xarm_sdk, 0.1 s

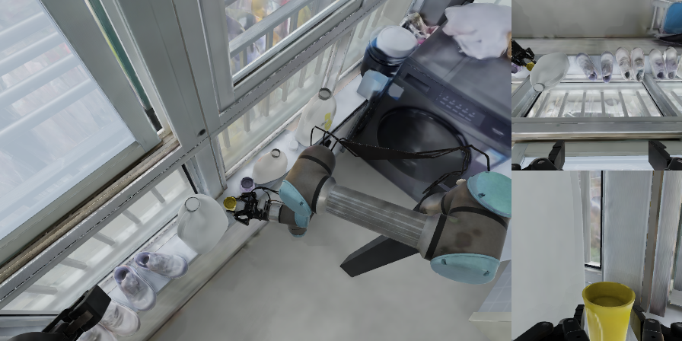R 569 11 24, 83 50 -24, 52 -86 0, 53. L 379 416 768, 47 1 -88, 0 100 1, 88. Camera 206 220 1220, 31 -30 -90, -70 -72 0
right.set_servo_cartesian([569.2, 10.6, 23.7, 179.7, -76.0, 31.5])
right.set_gripper_position(510)
left.set_servo_cartesian([379.5, 415.8, 767.6, 179.5, 28.1, 180.0])
left.set_gripper_position(850)

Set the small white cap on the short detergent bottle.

right.set_servo_cartesian([563.3, 4.6, 41.2, 169.8, -74.8, 41.0])
right.set_gripper_position(121)
left.set_servo_cartesian([388.0, 396.0, 755.8, 179.5, 28.1, 180.0])
left.set_gripper_position(536)
